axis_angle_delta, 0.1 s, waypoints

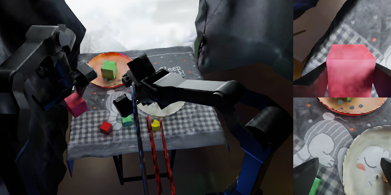R 382 -9 82, 58 28 -77, 51 -86 7, 76. L 357 195 114, 1 0 -100, 63 -77 0, 43. Camera -128 -1 710, 62 -5 -78, -9 -100 -1

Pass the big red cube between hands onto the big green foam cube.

right position: -1.1 3.5 0.5; rotation: 0.43 -0.82 0.37 5.9; gripper: 7.7
left position: 0.0 -0.1 0.0; rotation: -0.13 -0.95 -0.28 0.4; gripper: 3.2
